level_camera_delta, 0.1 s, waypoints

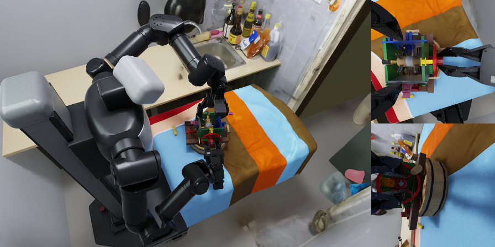R 127 1009 588, 1 51 86, -99 13 -7, 26. L 123 937 680, -6 100 -6, -100 -6 -3, 92. Camera 1146, 0 82 57, 100 0 0

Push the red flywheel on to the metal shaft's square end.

R497500499502500475497 L499500500500500500500
